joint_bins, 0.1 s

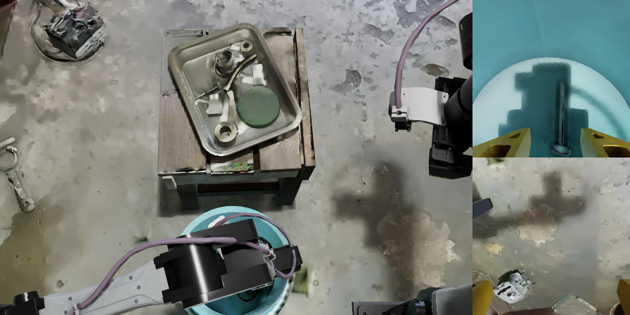R joints -3 93 81 -78 1 -81, 285 -329 493, -1 -1 -100, 98 -21 -1, 91. L joints -73 165 84 -21 -23 -111, 158 12 79, 33 28 -90, 59 -81 -4, 33. Camera 16 -4 1201, 32 0 -95, -1 -100 0

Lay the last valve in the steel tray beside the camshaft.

128 128 128 128 128 128 247 128 131 130 129 127 127 90
